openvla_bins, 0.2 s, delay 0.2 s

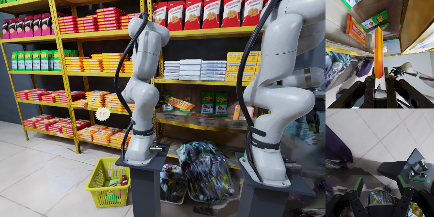R 780 122 775, -9 97 -21, -81 -20 -55, 82. L 31 -53 1186, 97 9 24, 18 -90 -39, 25. Camera 1032, -1 -96 -29

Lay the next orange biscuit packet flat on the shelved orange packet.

128 128 128 128 128 128 231 146 129 141 130 126 130 28
